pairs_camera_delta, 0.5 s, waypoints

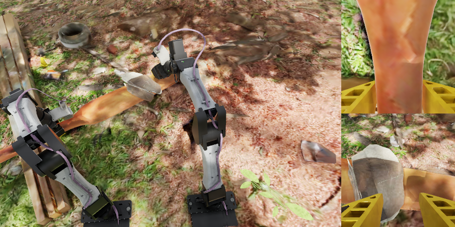R -54 -209 933, -54 -13 83, 71 -59 38, 43. L -487 64 877, 12 39 91, 61 69 -38, 47. Camera 918, -1 -57 -82

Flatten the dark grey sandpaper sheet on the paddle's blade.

R: position x=+11 y=+19 z=-6 rotation rx=-2.8 ry=-0.2 rz=-1.3 grip=+1 | L: grip=-8
